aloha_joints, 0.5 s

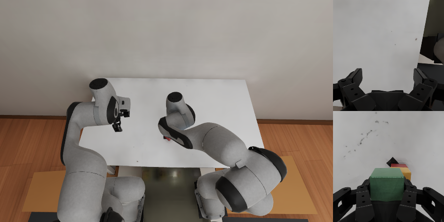R joints 9 -20 21 -149 6 130 115, 361 -51 150, 2 -3 -100, -70 71 -4, 44. L joints -1 -43 1 -144 -1 102 44, 327 248 300, 0 -3 -100, -100 -2 0, 85. Camera -119 29 1133, 52 -3 -85, -6 -100 0
[-0.009, -0.751, 0.016, -2.519, -0.019, 1.774, 0.776, 1.00, 0.149, -0.353, 0.368, -2.596, 0.107, 2.265, 2.011, 0.52]

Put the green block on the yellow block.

[-0.009, -0.751, 0.016, -2.519, -0.019, 1.774, 0.776, 1.00, 0.168, -0.291, 0.404, -2.580, 0.150, 2.305, 2.068, 0.05]
